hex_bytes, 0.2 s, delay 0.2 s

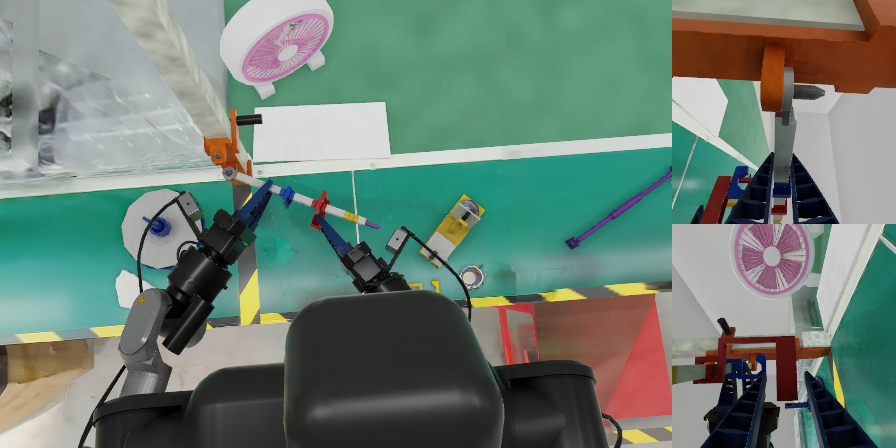R -27 1042 178, -64 2 77, 0 100 -2, 38. L -117 965 227, 57 1 82, -7 -100 6, 14. Camera 1147, 0 99 17, 100 0 0

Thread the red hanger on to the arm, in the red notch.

7F6808750800800800A13800800800800800800FFF
